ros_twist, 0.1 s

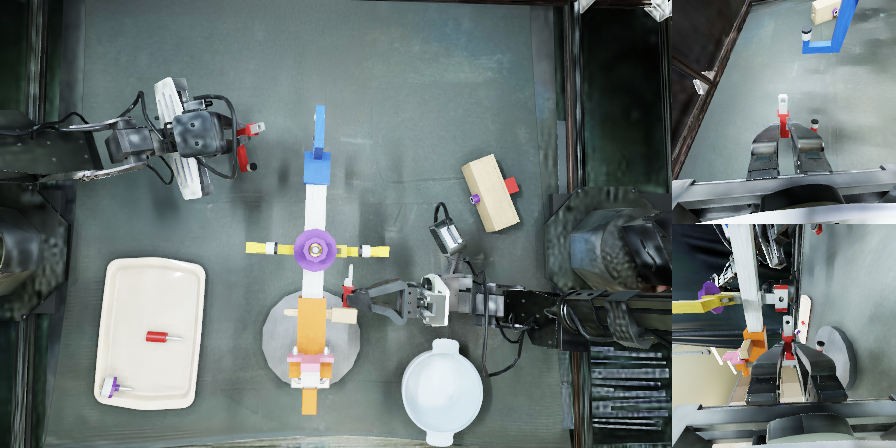R -62 -56 115, 8 100 -5, 2 -5 -100, 9. L 172 104 71, 29 -72 -63, -96 -20 -22, 9. Camera -3 -2 699, 7 -5 -100, 0 -100 5

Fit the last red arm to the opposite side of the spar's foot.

right_twist: {linear: {x: -0.011, y: 0.059, z: 0.000}, angular: {x: 0.07, y: 0.03, z: 0.02}}
right_gripper: {position: 0.000}
left_twist: {linear: {x: -0.021, y: -0.035, z: 0.018}, angular: {x: -0.09, y: -0.48, z: -0.45}}
left_gripper: {position: 0.000}
